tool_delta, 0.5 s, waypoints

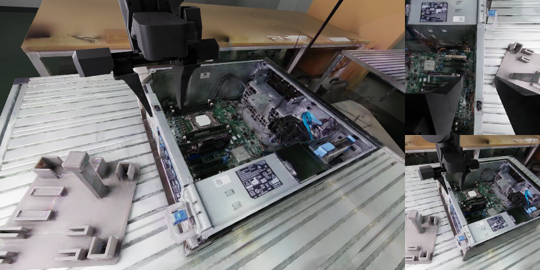R -37 178 210, 22 91 -36, -89 4 -45, 48. Camera 398, 11 75 65, 99 -14 0

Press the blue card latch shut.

done
